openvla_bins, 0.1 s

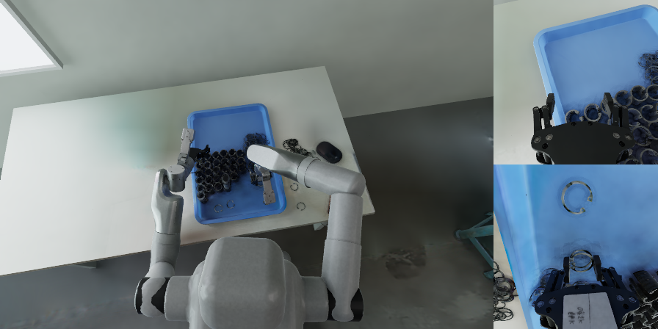R 61 74 1243, 2 40 92, -96 25 -9, 33. L -205 -76 1209, 14 -50 85, 99 15 -8, 70. Camera 1199, -1 -39 -92

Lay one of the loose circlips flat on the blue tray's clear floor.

128 128 128 128 128 128 104 128 128 128 128 128 128 255
